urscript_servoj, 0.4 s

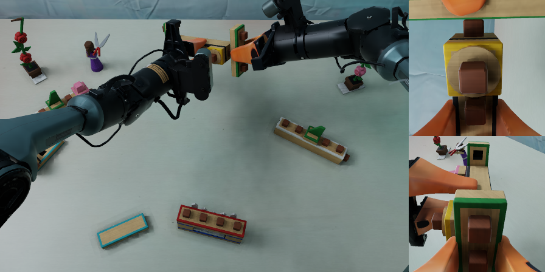R joints 3 111 -82 67 56 -75, 450 -98 204, 33 77 -54, 77 -55 -31, 31. L joints -32 114 -70 17 -23 56, 474 -16 175, 76 -57 -31, -42 -8 -90, 32. Camera -11 -3 706, 48 -3 -88, -2 -100 2
servoj([0.0517, 1.9393, -1.4357, 1.1609, 0.9740, -1.3138]) # right
rq_move(176) # right
servoj([-0.5672, 1.9942, -1.2130, 0.2930, -0.3987, 0.9769]) # left
rq_move(174) # left

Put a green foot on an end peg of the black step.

servoj([0.0398, 1.9259, -1.4127, 1.1576, 0.9865, -1.3270]) # right
rq_move(255) # right
rq_move(255) # left
